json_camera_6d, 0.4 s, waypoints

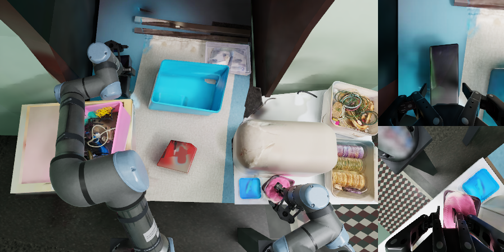R 387 289 1110, 2 26 97, -75 -63 19, 32. L -311 -229 1240, 0 8 100, 100 2 -1, 88. Camera 1207, 0 -23 -97
{"right": {"position": [0.387, 0.289, 1.110], "rotation": [-0.661, 0.729, -0.178, -0.750, -0.634, 0.188], "gripper": 0.032}, "left": {"position": [-0.311, -0.229, 1.240], "rotation": [0.020, -0.997, 0.079, 1.000, 0.019, -0.006], "gripper": 0.088}}

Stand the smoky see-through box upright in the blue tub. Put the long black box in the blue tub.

{"right": {"position": [0.388, 0.295, 1.131], "rotation": [-0.659, 0.730, -0.181, -0.752, -0.630, 0.194], "gripper": 0.000}, "left": {"position": [-0.311, -0.227, 1.255], "rotation": [0.018, -0.996, 0.082, 1.000, 0.017, -0.010], "gripper": 0.048}}
